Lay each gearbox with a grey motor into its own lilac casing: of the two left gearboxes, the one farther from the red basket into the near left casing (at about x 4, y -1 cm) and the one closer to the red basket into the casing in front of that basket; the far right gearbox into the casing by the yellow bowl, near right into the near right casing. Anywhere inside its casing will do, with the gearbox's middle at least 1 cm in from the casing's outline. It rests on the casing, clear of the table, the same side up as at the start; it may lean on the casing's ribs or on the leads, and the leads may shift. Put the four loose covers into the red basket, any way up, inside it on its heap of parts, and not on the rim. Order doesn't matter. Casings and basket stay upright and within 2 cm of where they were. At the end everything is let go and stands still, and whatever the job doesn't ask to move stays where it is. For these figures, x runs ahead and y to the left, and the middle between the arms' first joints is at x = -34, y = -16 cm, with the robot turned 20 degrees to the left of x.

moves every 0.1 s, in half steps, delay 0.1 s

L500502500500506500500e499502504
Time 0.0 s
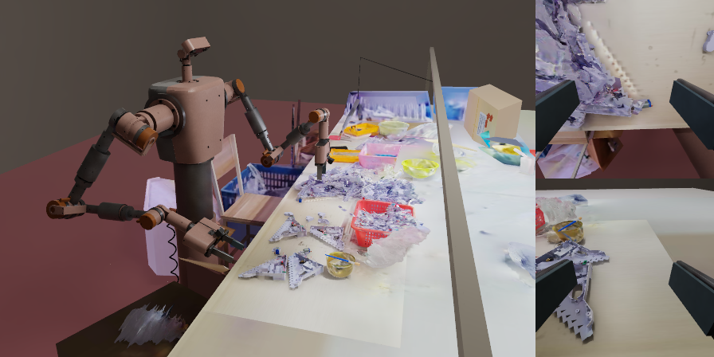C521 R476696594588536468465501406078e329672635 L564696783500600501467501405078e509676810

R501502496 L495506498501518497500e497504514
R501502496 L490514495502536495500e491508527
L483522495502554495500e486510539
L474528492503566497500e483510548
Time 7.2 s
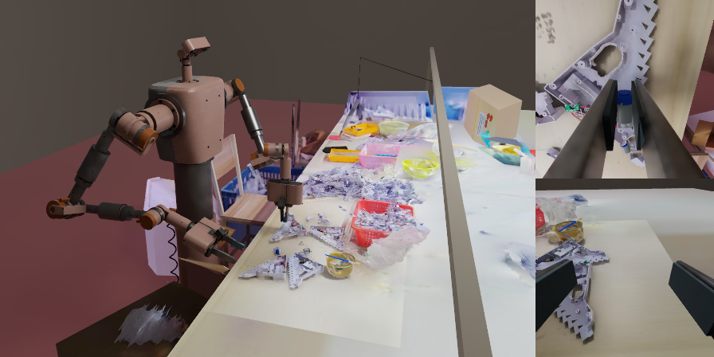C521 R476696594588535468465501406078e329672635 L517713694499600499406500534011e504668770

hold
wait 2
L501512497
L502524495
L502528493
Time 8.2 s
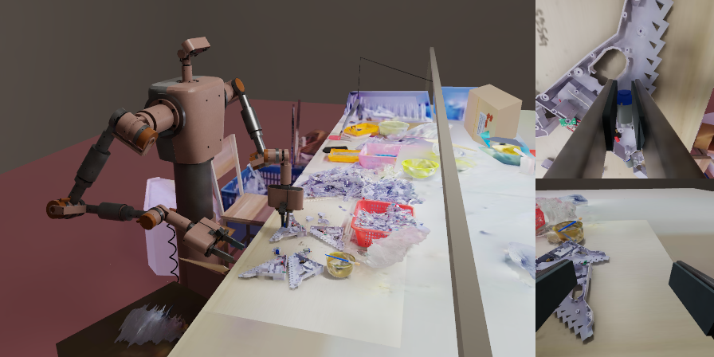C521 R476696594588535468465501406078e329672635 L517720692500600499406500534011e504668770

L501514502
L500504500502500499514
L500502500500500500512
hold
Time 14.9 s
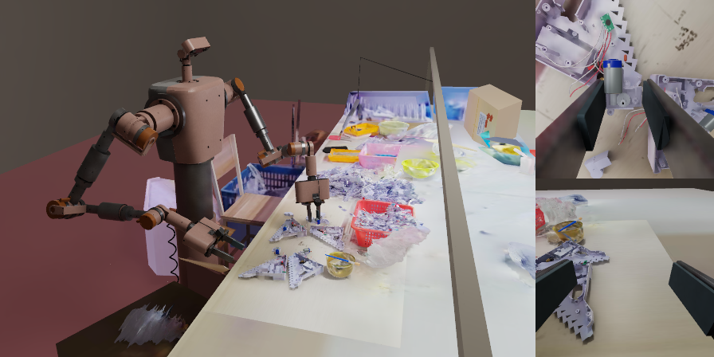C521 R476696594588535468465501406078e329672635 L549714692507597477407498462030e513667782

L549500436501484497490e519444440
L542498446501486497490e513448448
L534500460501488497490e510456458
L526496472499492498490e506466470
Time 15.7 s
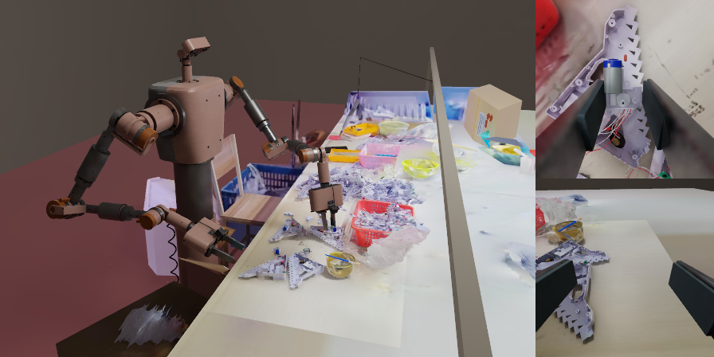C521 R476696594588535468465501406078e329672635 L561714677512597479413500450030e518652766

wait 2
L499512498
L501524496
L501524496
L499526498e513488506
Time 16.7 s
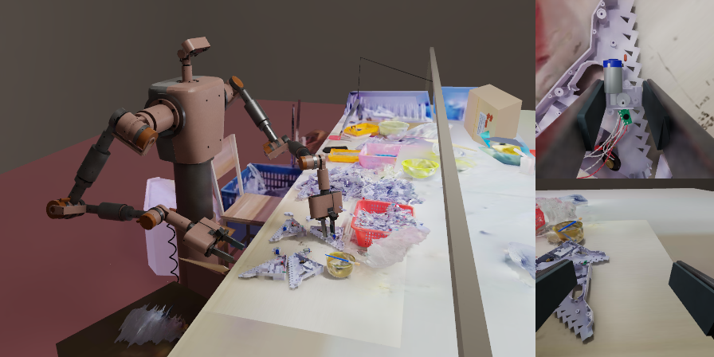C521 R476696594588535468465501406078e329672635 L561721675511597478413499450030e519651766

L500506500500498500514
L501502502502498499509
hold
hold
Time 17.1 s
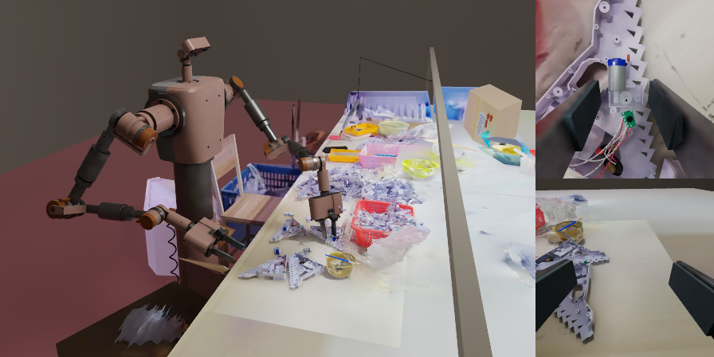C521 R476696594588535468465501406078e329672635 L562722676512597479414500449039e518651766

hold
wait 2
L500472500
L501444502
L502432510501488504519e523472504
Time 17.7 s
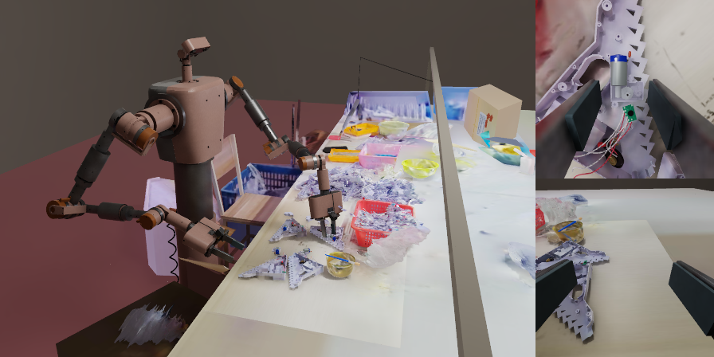C521 R476696594588535468465501406078e329672635 L561719676512597480414500449039e519650766

L500434519507474508519e525464497
L502460512506486504505
L503488501
hold
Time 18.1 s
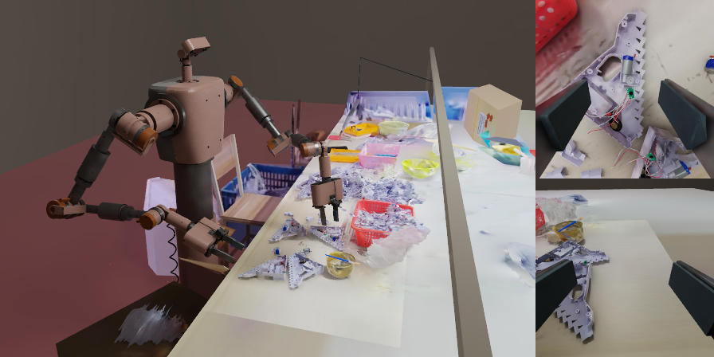C521 R476696594588535468465501406078e329672635 L562708678511598484420499440058e523645766

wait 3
L501504515501496502500e502510512
L503516554503486508500e505530538
L503528603505474513500e508552574
L506536651507466514500e506568606
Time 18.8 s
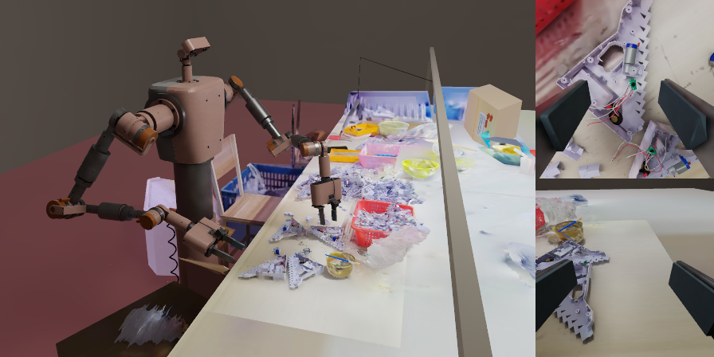C521 R476696594588535468465501406078e329672635 L561711688507599486426496433058e523651774

L503534680511462513500e500572623
L499528692513462512500e493566628
L496518684513464508500e488554621
L492508648510472505500e487538598
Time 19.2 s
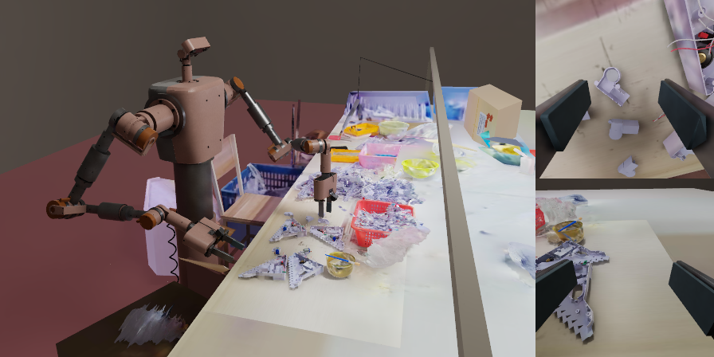C521 R476696594588535468465501406078e329672635 L561716721502600495445497416058e523662794

L494504596508484504500e491520563
L499502539504494501500e496508525
L502500510
hold
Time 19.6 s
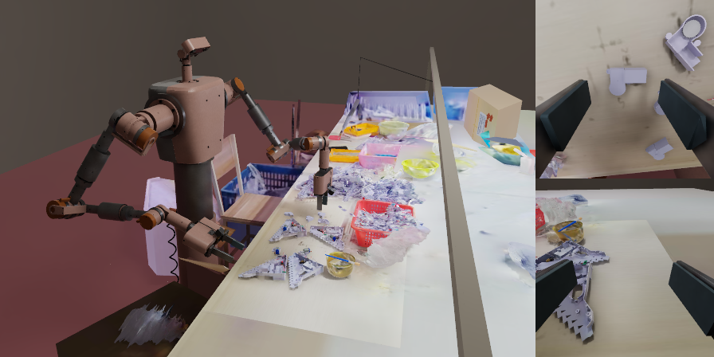C521 R476696594588535468465501406078e329672635 L561717739500600500455500411058e521666806

hold
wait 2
L499512498
L499524498
L499530498500502500500
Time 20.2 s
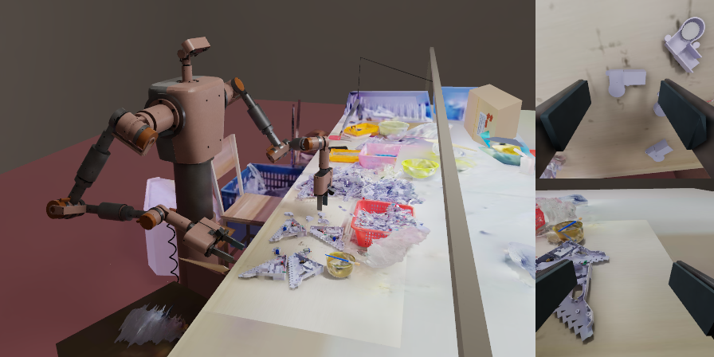C521 R476696594588535468465501406078e329672635 L561719738500600500455500411058e521667806

L500520500
L500518500
L500524500
L498530501
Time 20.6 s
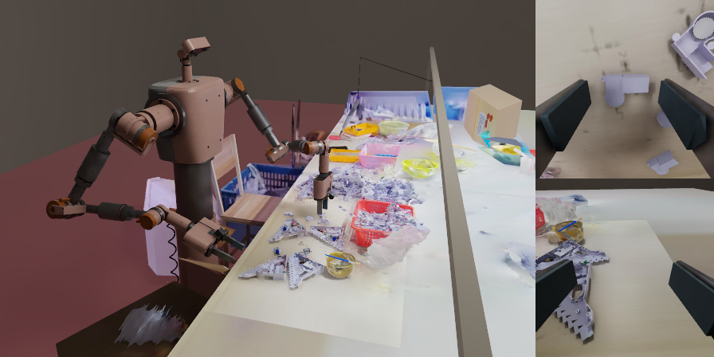C521 R476696594588535468465501406078e329672635 L561724738500600500454500411058e520668807

L498520501
L499512503
L500510500
L500506500500502500474
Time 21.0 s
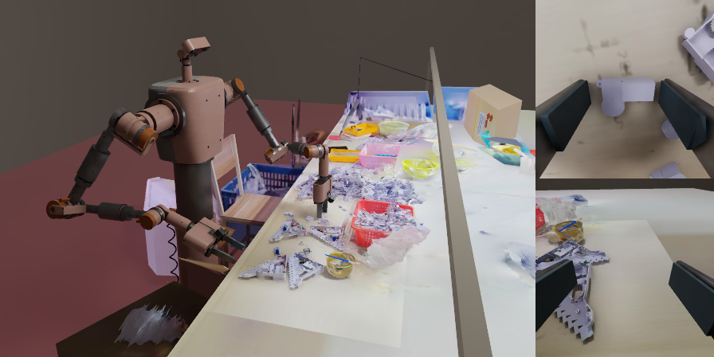C521 R476696594588535468465501406078e329672635 L561727738500600500454500411058e519669807

L501502502500502500474
L500500500500500500491
L500500500500500500492
L500500500500500500492
L502474499
L506448498
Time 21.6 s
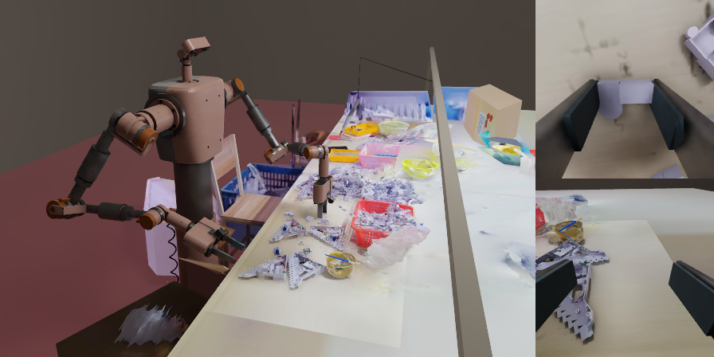C521 R476696594588535468465501406078e329672635 L561727738500600500454500411041e519669807

L521430488491500486490
L534424481482500475490
L538436476479500471490
L543452478480500469490
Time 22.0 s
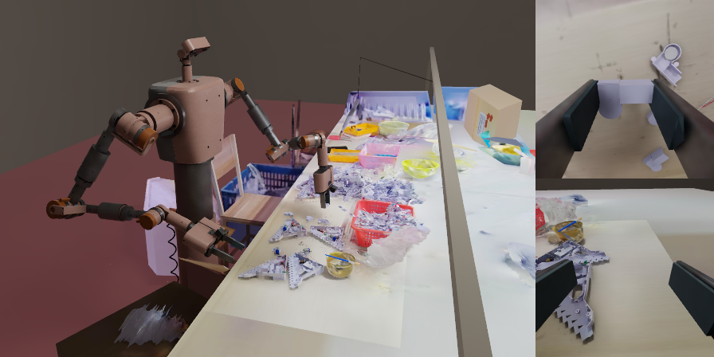C521 R476696594588535468465501406078e329672635 L566711734514598490453498412041e521667809

L523474487489500483490
L506494498
hold
hold
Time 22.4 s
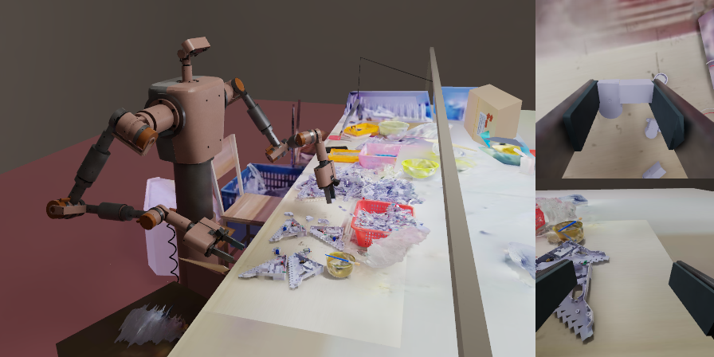C521 R476696594588535468465501406078e329672635 L570708733522596485454497411041e520668812

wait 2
L512496493499500498490e505496496
L544488475496500495490e517482481
L583474453495500491490e533464461
L614460438491500488490e544446444
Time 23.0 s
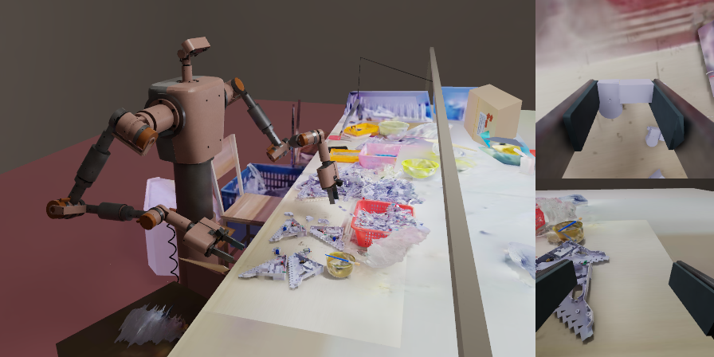C521 R476696594588535468465501406078e329672635 L578707728525596484453497412041e524663808

L628448430491498486490e545434437
L626442435491498488490e544426433
L611438443491500488490e536428440
L589446457494498489490e528440454
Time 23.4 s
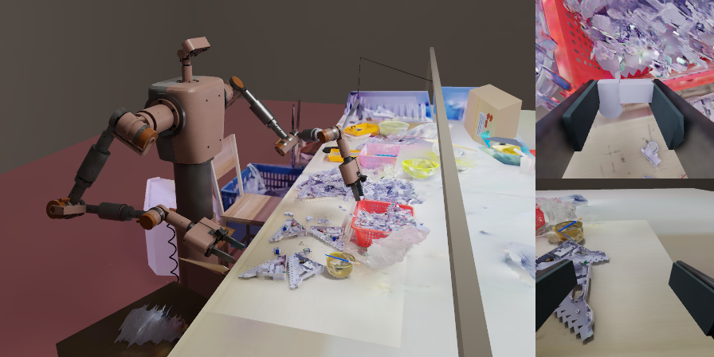C521 R476696594588535468465501406078e329672635 L601697716533592479453496412041e531653798

L553466475497498492490e515462471
L521484488e507484489
L503496497
hold
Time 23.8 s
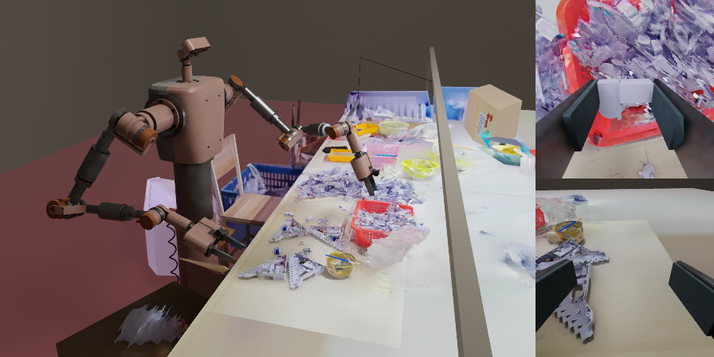C521 R476696594588535468465501406078e329672635 L611690711538590476453496412041e534645792

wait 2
L502512499
L504524499
L506530498
L502518499
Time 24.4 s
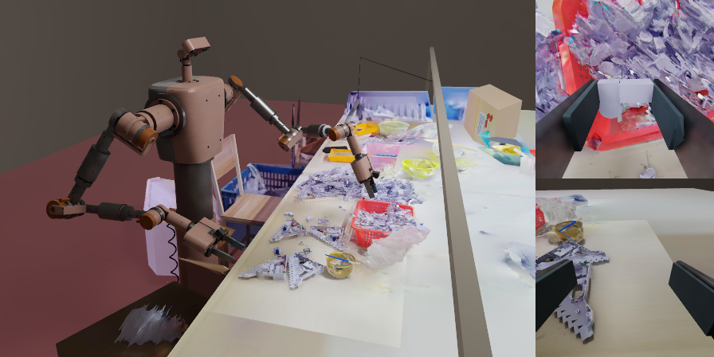C521 R476696594588535468465501406078e329672635 L611693711537590476454496412041e534646792

L502518499
L503524497
L503528497e503496503
L502518499e506494506
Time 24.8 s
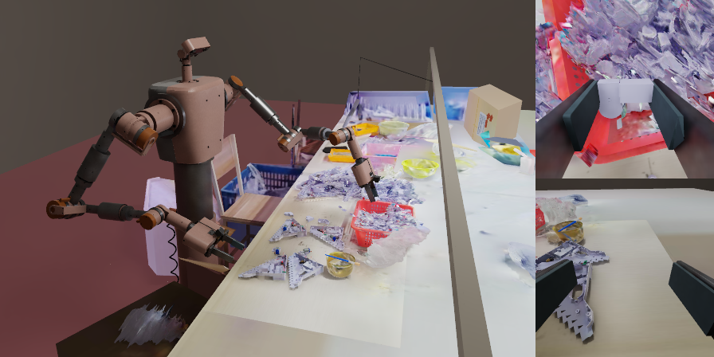C521 R476696594588535468465501406078e329672635 L612698710537590476453496412041e533647791

L501518496
L506524498
L506528498
L502518499
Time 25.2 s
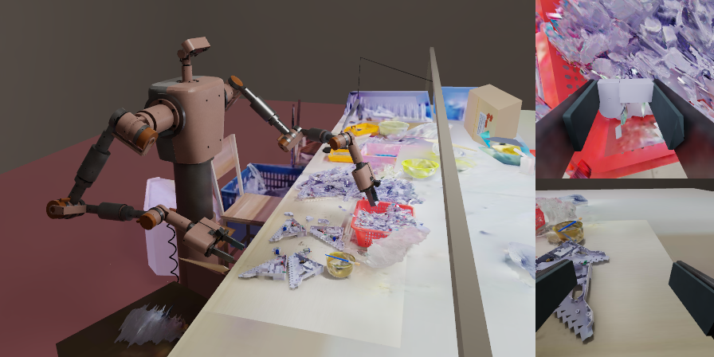C521 R476696594588535468465501406078e329672635 L613703710537590476453496412041e533647791

L500518500
L500524500
L498522501
L500514500e505494507
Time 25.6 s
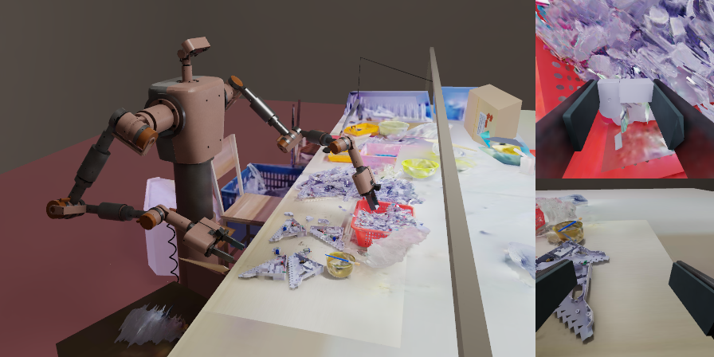C521 R476696594588535468465501406078e329672635 L613707710537590476454496411041e533648791

L500506500500500500515e506492506
L498502501500502500515
L501500502500500500505
hold
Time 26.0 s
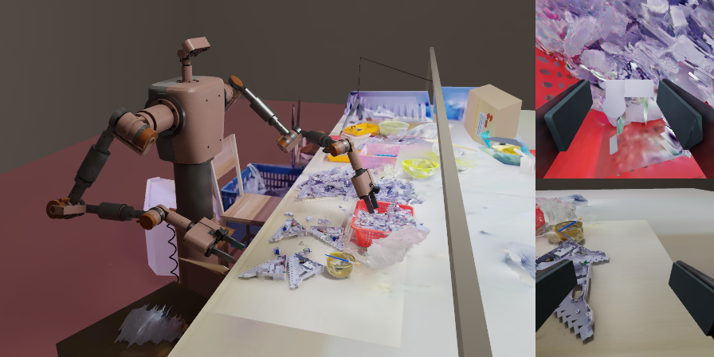C521 R476696594588535468465501406078e329672635 L612708710537590476453496412055e533647791

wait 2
L494472502501504502500
L491446503503508503500
L474430510508518505492
L459426515513526508492
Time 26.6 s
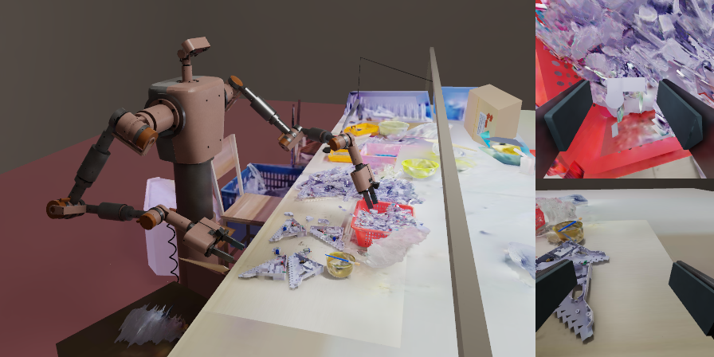C521 R476696594588535468465501406078e329672635 L610702710534591476448497414052e535645792

L452438515513528508500
L453450517514528510500
L474472510508516505500
L494492502
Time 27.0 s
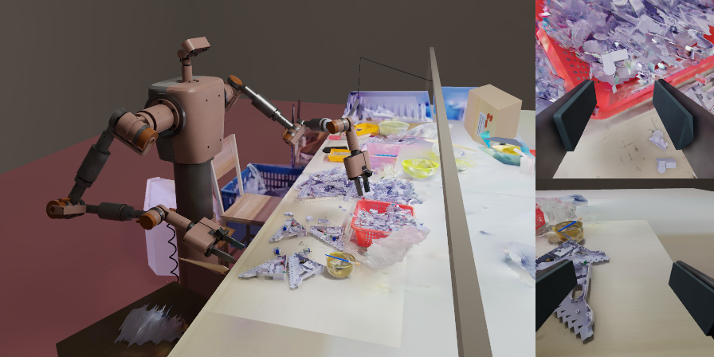C521 R476696594588535468465501406078e329672635 L601690713523595480433501426048e538639794

hold
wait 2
L490506502500502500500e498506505
L466522506505508502500e494520513
L431544516510514505500e487538522
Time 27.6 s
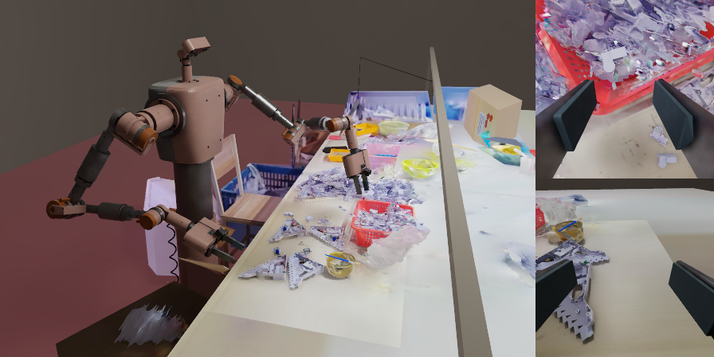C521 R476696594588535468465501406078e329672635 L599690714523595480431501427048e538640796

L399560526513520506500e478554533
L370570534515526507500e471564542
L347574542518530508500e466568546
L332572552519534510500e459568551
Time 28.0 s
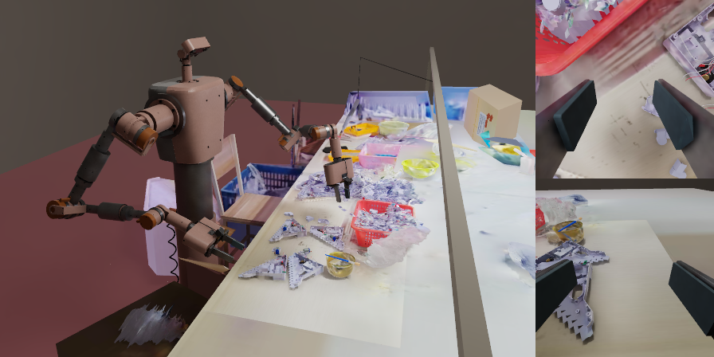C521 R476696594588535468465501406078e329672635 L572704721515598488419505442048e532652804

L324564561517534511500e456568554
L326552567513532512500e454562555
L337538565511530513500e454554550
L362526558509526512500e459544540
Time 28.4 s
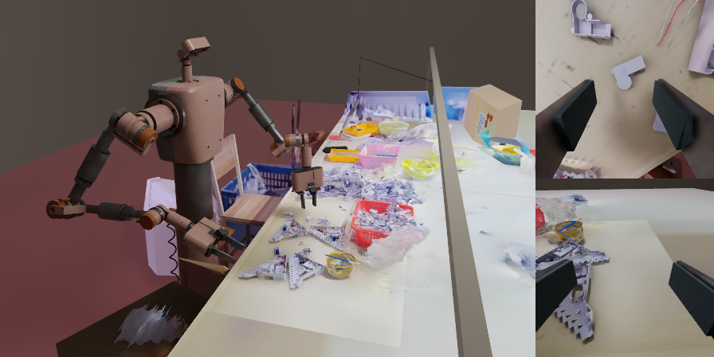C521 R476696594588535468465501406078e329672635 L541714732506600496408504461048e525663813

L396516548506520511500e467532533
L438508529503512508500e482518519
L474504511e492508507
L495502504
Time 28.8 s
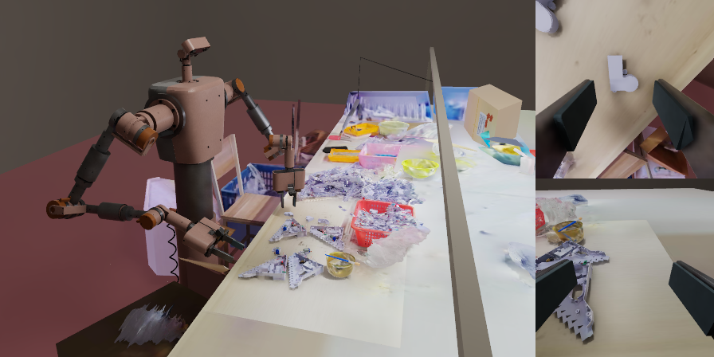C521 R476696594588535468465501406078e329672635 L523717741499600499404499472048e519669819

hold
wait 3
L501510502
L499522504
L500528506e460536500
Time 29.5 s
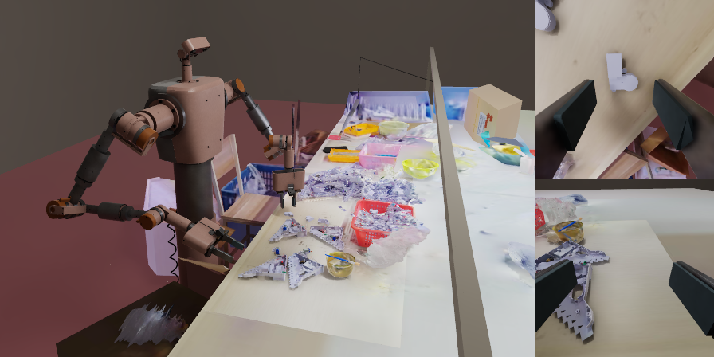C521 R476696594588535468465501406078e329672635 L523718741499600499404499472048e518670819

L500520506e450542492
L496520501
L497526499
L500528500e464526494
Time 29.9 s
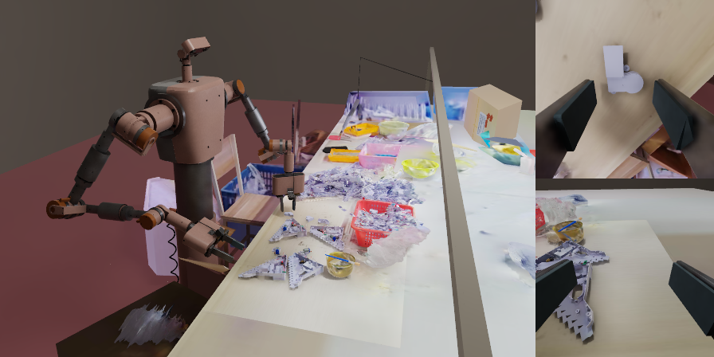C521 R476696594588535468465501406078e329672635 L523724743500600500404499473048e511676819

L499520503e458530490
L497512499
L497510499
L500506500500500500476e483510493
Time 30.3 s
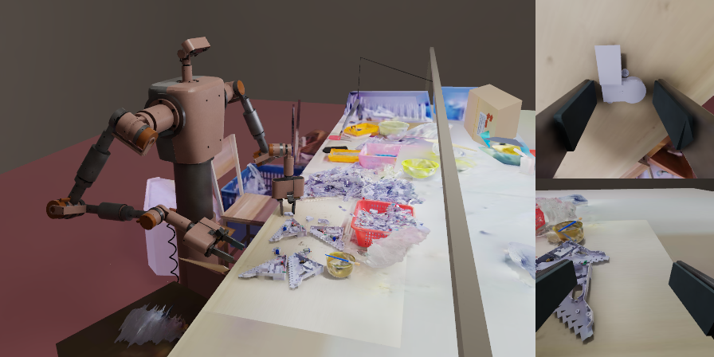C521 R476696594588535468465501406078e329672635 L522727743499600500404499473048e506679819

L500502500500500500476e485510493
L499500498500498500491
L500500500500500500492
L500500500500500500492
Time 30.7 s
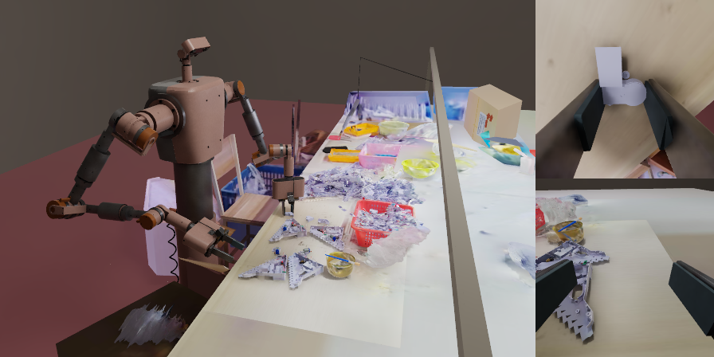C521 R476696594588535468465501406078e329672635 L523728742500600500404500473032e504680817

L504474499
L504448499
L516426490492486495490
L527416482484474491490e495504474
L540420475482472492490e497502467
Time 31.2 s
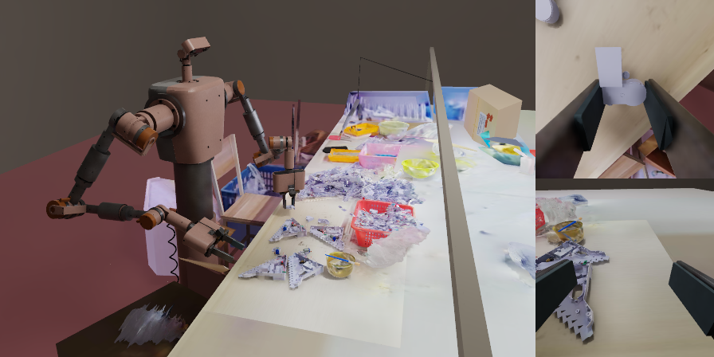C521 R476696594588535468465501406078e329672635 L525717742502600497406501466032e506679815

L547426470482470492490
L549442470482470492490
L547454470484472491490
L527476486492484495490
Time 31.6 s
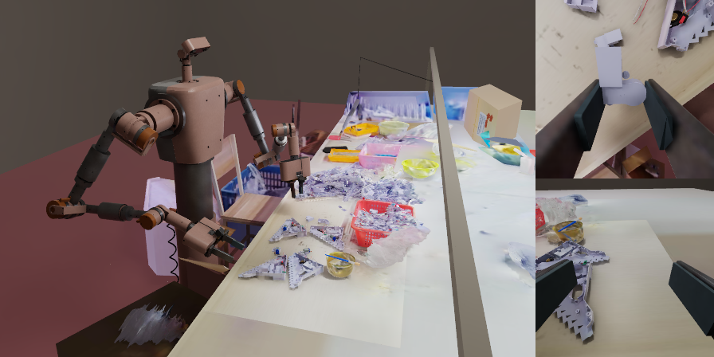C521 R476696594588535468465501406078e329672635 L534703736510599486416501446032e506679809

L507492495
hold
hold
L506500494497498499490e502500499
L526502478497494497490e507494491
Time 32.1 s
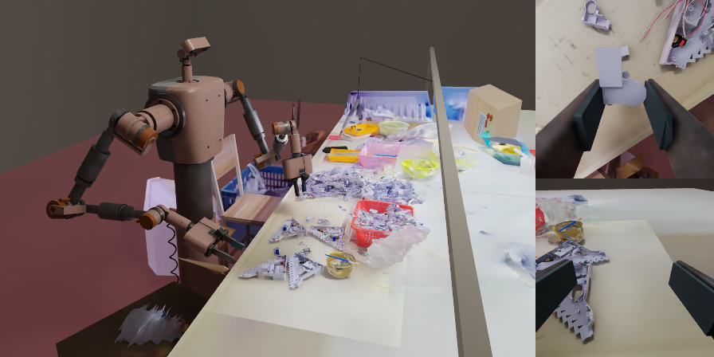C521 R476696594588535468465501406078e329672635 L537701734513598483419501442032e507678807

L553504459495488498490e518486481
L577504442492482496490e528478471
L598504430489476493490e531470463
L613502423487474492490e536464457
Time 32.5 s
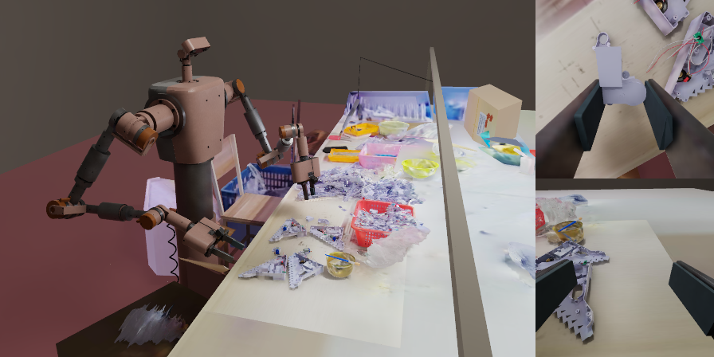C521 R476696594588535468465501406078e329672635 L549702725517597480425499434032e511675803

L623498424487474492490e539458454
L631494427487472492490e539452450
L633492433487472492490e537450450
L627488439484474491490e534448454
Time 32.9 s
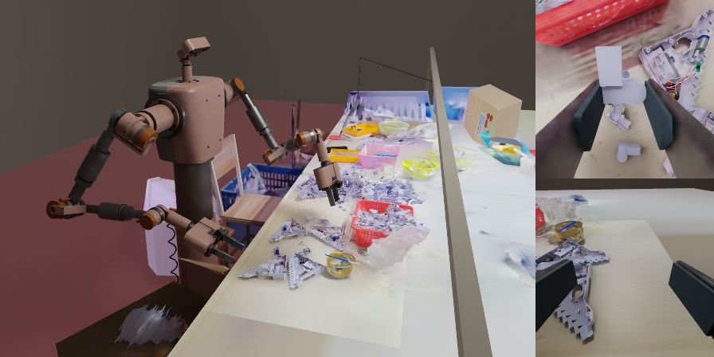C521 R476696594588535468465501406078e329672635 L578701707528592474442495419032e519665793

L616486450487476492490e530450459
L599486462489480493490e525454463
L581488471489484493490e519462470
L561490480492488495490e513470478
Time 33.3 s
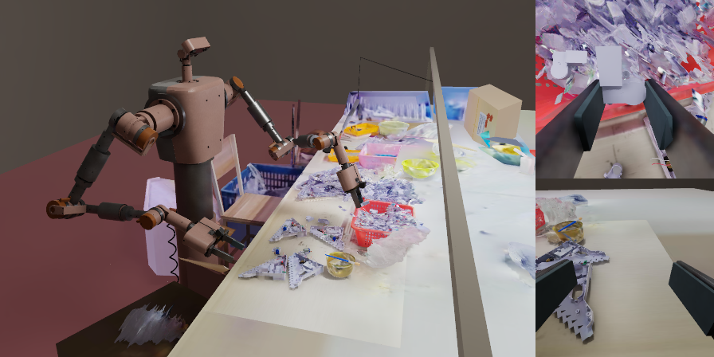C521 R476696594588535468465501406078e329672635 L599699698538588470454489412032e525657785

L535494490497494497490e510480486
L513498495e504492492
hold
hold
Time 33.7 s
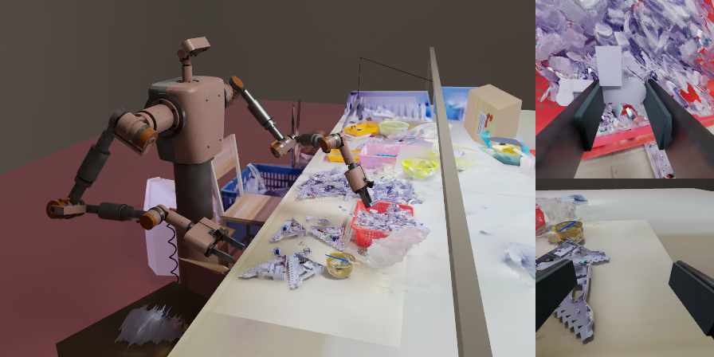C521 R476696594588535468465501406078e329672635 L604698697540587470457489411032e526654783

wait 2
L502512499
L503522497
L504522499
L505524496e512488510
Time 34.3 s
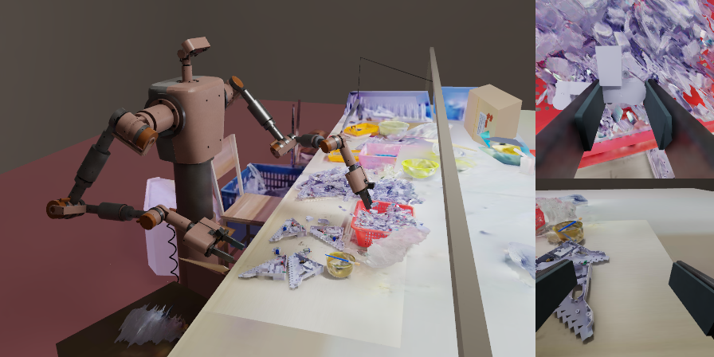C521 R476696594588535468465501406078e329672635 L605700696540586470457488410032e526653783

L505526496e515486512
L503522497
L503524501
L500528500
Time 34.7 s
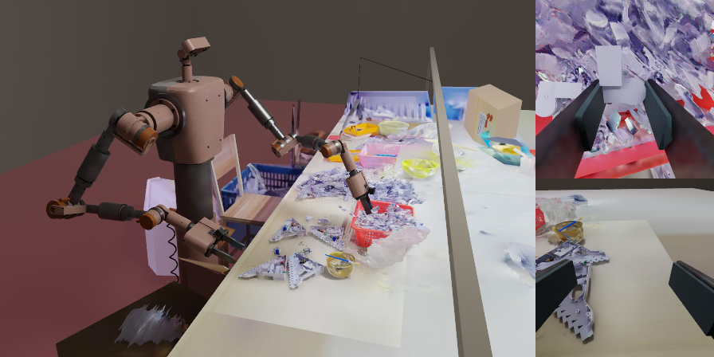C521 R476696594588535468465501406078e329672635 L606705695540586469457488411031e527652784

L500516500e510492509
L499510503e513488512
L501508502
L503506501500500500514
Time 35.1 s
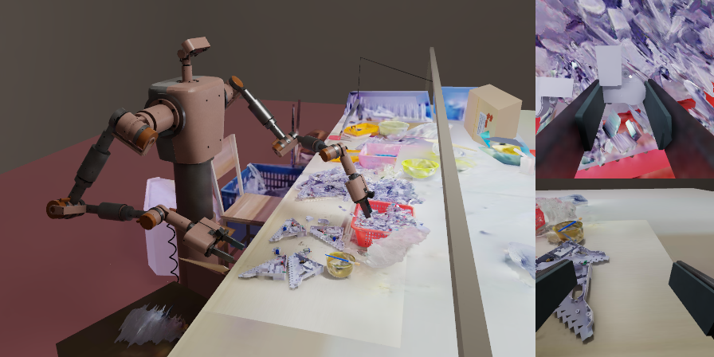C521 R476696594588535468465501406078e329672635 L605709695539587469457488411031e528652785

L500502500500500500513
hold
hold
hold
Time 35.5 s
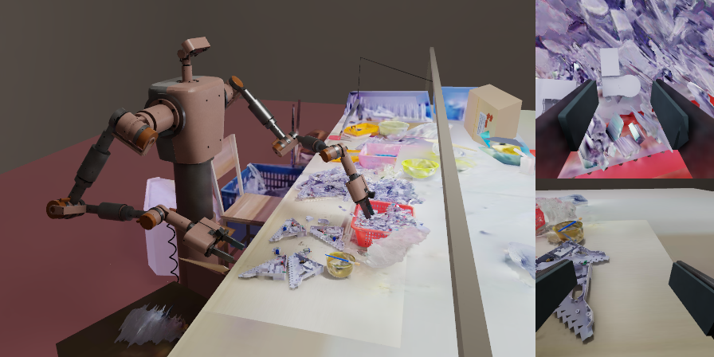C521 R476696594588535468465501406078e329672635 L605709695540587469457488411044e528652785

hold
L494474502501496504500
L491446505502494506500
L475428513502484510500
L461424522504474516500e522466501
